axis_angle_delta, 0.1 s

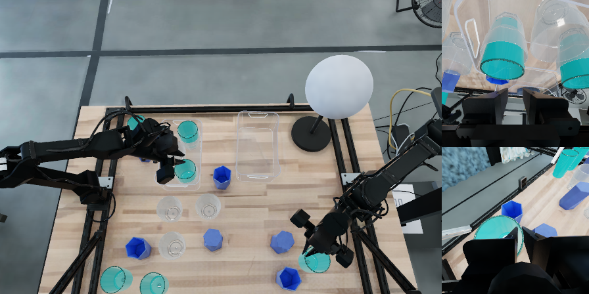R -210 -225 139, -52 47 -71, 71 71 -5, 7. L 89 152 156, 8 -70 -71, 99 16 -5, 22. Camera -285 20 1018, 43 0 -90, -1 -100 -1

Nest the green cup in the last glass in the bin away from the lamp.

right position: 0.7 0.7 4.6; rotation: -0.08 0.15 -0.98 2.4; gripper: 0.0
left position: -2.2 -1.0 2.8; rotation: -0.05 -0.14 -0.99 4.8; gripper: 2.6
